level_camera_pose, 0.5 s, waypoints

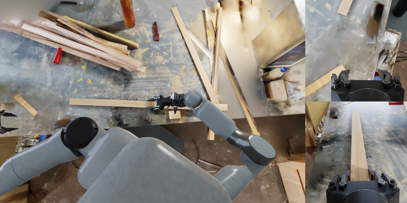R -31 945 230, -81 59 3, 5 1 100, 43. L -732 811 98, 20 98 7, 33 0 -94, 72. Camera 972, 0 97 25, 100 0 0
R492736308419559503505501600043 L317703274520598507533500406072

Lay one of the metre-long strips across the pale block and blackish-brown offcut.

R492723308418557502503500600000
